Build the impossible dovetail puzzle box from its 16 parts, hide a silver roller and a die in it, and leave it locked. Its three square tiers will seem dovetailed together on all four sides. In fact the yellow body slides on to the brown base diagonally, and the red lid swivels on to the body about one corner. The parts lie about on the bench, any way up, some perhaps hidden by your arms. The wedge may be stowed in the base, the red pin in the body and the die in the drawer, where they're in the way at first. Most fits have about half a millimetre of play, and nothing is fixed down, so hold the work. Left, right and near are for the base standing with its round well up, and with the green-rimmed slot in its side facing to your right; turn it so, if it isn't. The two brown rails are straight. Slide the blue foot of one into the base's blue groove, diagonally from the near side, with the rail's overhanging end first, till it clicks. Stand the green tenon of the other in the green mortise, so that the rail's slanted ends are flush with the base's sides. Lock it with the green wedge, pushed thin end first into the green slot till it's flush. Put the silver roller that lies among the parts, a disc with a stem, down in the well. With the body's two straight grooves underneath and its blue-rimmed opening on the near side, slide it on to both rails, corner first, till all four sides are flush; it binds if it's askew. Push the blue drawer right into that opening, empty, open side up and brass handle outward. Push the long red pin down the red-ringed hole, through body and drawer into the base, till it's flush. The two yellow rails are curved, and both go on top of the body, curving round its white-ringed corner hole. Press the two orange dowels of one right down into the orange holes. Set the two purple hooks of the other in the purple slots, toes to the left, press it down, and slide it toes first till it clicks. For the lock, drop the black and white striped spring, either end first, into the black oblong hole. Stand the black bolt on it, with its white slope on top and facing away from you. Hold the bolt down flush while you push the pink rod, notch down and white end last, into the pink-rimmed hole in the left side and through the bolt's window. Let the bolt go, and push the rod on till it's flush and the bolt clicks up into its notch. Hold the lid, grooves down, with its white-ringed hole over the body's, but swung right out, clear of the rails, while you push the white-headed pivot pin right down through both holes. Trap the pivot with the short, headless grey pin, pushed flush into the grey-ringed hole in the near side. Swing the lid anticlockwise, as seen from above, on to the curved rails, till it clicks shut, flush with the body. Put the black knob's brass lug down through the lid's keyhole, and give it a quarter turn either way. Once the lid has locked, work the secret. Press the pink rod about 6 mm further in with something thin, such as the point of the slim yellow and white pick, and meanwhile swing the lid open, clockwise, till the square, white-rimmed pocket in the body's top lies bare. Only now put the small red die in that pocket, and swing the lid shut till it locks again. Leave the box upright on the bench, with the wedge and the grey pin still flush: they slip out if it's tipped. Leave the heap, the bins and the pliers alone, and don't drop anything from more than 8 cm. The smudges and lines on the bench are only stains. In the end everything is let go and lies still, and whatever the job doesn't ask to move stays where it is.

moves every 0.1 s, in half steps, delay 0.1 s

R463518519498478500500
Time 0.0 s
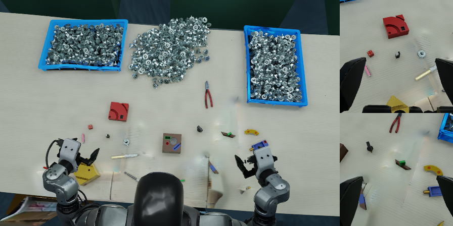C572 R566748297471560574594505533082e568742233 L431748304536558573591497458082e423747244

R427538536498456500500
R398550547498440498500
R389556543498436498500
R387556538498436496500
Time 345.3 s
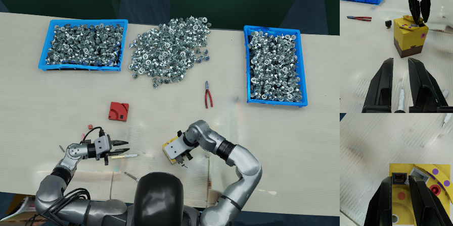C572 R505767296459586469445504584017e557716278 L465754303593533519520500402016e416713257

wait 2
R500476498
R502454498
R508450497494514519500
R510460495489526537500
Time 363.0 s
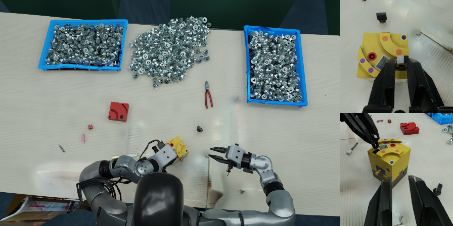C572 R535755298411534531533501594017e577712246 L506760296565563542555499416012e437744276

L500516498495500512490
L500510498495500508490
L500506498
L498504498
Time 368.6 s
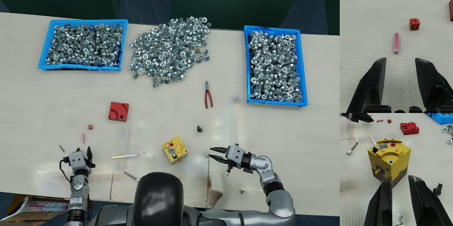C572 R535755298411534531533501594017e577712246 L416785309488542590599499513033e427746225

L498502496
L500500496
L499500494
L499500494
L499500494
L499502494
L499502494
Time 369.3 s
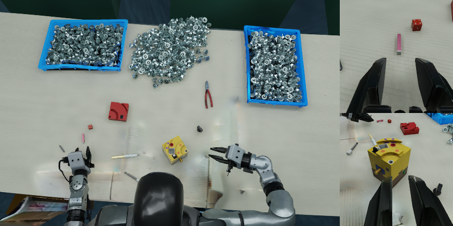C572 R535755298411534531533501594017e577712246 L416785309488542590599500513033e427746225

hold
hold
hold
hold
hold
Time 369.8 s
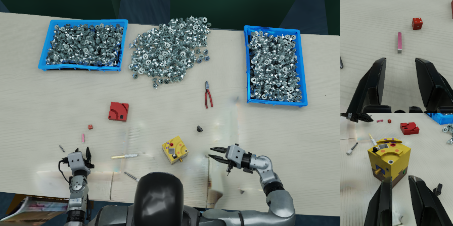C572 R535755298411534531533501594017e577712246 L416785308488542590599500513033e427746225

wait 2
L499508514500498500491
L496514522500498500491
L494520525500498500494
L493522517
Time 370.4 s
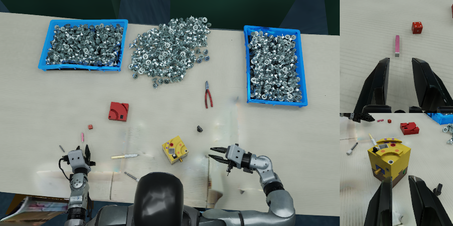C572 R535755298411534531533501594017e577712246 L416786311488541590599499514025e427747227

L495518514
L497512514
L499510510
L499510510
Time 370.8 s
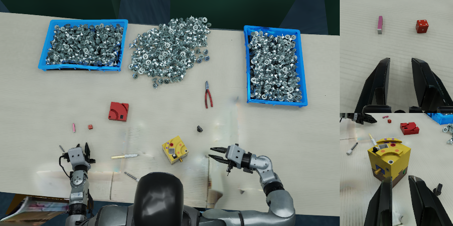C572 R535755298411534531533501594017e577712246 L415788314487541590599499515025e427749230

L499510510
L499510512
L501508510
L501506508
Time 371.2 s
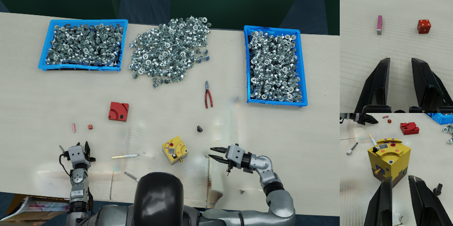C572 R535755298411534531533501594017e577712246 L414790315487542590599499515025e428750232

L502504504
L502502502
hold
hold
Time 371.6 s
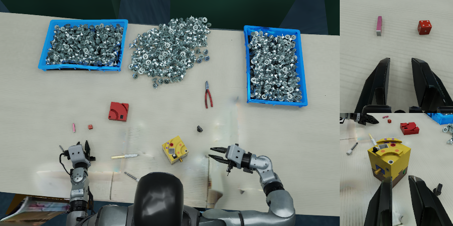C572 R535755298411534531533501594017e577712246 L414790316487541590599499515025e428750233

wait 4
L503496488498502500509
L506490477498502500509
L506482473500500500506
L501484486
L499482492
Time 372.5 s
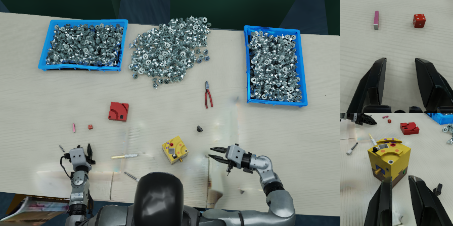C572 R535755298411534531533501594017e577712246 L416789312489543590599500513033e427749229

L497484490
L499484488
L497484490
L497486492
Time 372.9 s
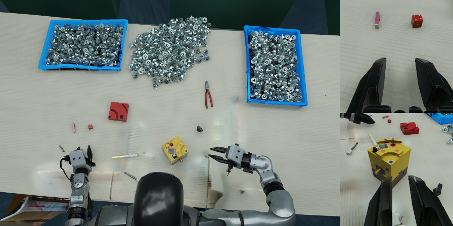C572 R535755298411534531533501594017e577712246 L416788310489543590599500513033e427747227

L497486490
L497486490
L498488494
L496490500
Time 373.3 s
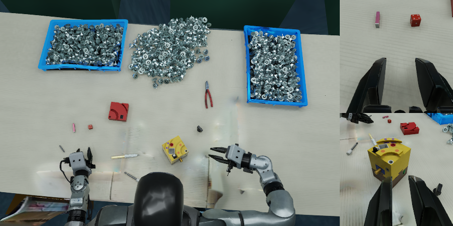C572 R535755298411534531533501594017e577712246 L417787308489543590599500513033e427746225

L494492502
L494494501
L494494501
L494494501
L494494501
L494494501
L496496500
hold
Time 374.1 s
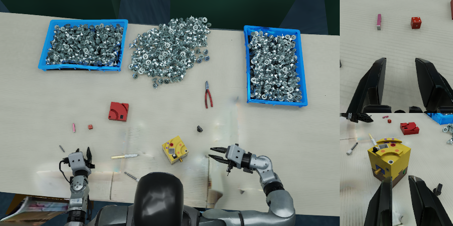C572 R535755298411534531533501594017e577712246 L416786308488542590599500513033e427746225

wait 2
L483502517498498502500
L469504533496496502500
L461510535494494501500
L471512518494494501500
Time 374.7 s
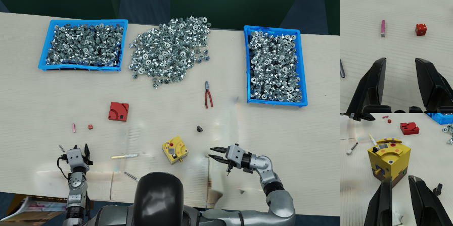C572 R535755298411534531533501594017e577712246 L413785312486542590599501515033e426746228

L477510512496494498500
L479504516
L477502518498496498500
L479500516498496500500
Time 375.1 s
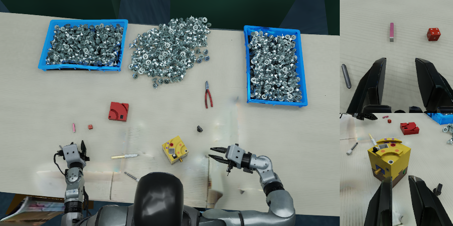C572 R535755298411534531533501594017e577712246 L409786315484543589598501517033e425747232

L485502511
L487500511498496500500
L487500509
L489500511
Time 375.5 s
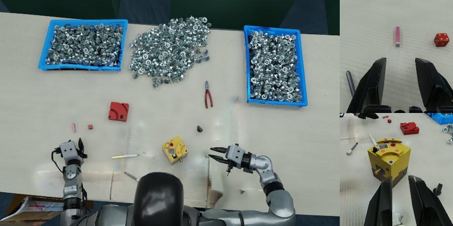C572 R535755298411534531533501594017e577712246 L407786317483544588598501519033e425748235

L487500511498496500500
L491500509
L494502502
hold
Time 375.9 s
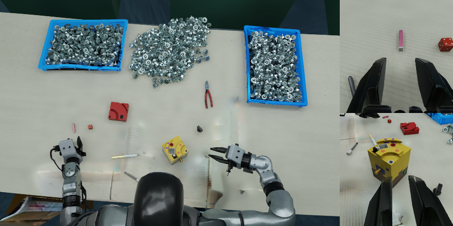C572 R535755298411534531533501594017e577712246 L406786319482545588598501520033e424748237

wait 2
L497506516502500498491
L496510526502500498491
L496514526500500498495
L498518518
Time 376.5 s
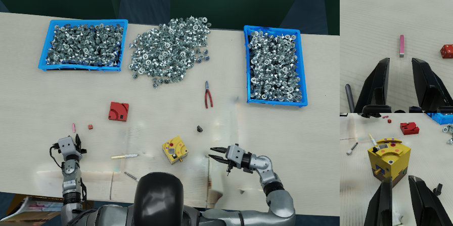C572 R535755298411534531533501594017e577712246 L405786322481544588598499521025e425749240

L497516516
L499514514
L501510508
L501508508
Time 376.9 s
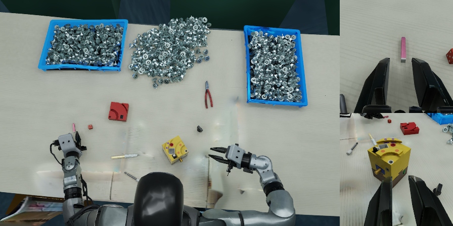C572 R535755298411534531533501594017e577712246 L404788325481545587598499522025e426750244

L501508512
L501508514
L503508512
L503506508
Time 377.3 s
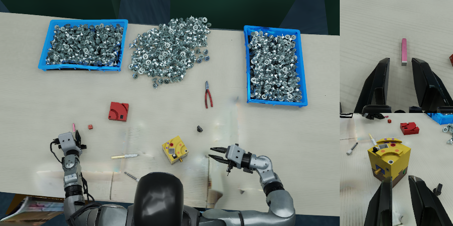C572 R535755298411534531533501594017e577712246 L404789326481545587598499522025e426750246

L504504504
L504502502
L506500503
L506500503
